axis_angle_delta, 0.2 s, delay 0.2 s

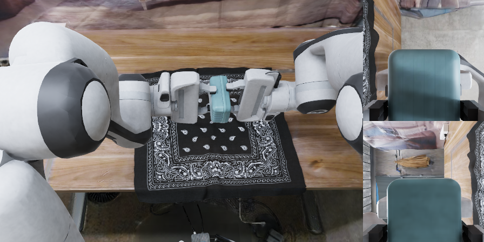R 488 -57 225, 0 100 -1, -1 -1 -100, 78. L 482 -8 225, 0 -100 1, -1 1 100, 73. Camera 2 86 881, 53 -1 -85, -2 -100 0

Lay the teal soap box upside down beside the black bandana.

right position: -0.1 0.0 0.0; rotation: -0.34 0.46 -0.82 0.1; gripper: 7.3
left position: 0.0 0.0 0.0; rotation: 0.75 0.44 0.50 0.1; gripper: 6.5
